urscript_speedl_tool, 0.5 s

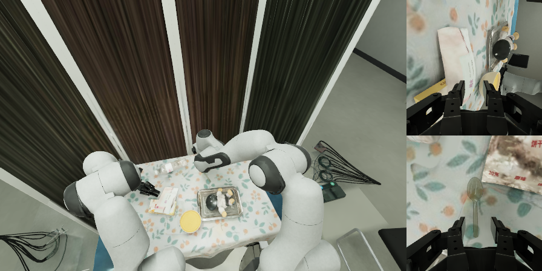R -18 1017 638, 0 100 0, 85 0 53, 38. L -305 1013 476, 85 48 -23, 49 -87 -3, 28. Camera 1092, -2 74 67, 100 3 0

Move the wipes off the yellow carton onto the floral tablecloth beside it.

speedl(in_tool([0.000, 0.000, 0.000, 0.00, 0.00, 0.00]), a=5) # right
rq_move(140) # right
speedl(in_tool([0.004, -0.031, 0.023, 0.00, 0.01, 0.00]), a=5) # left
rq_move(105) # left
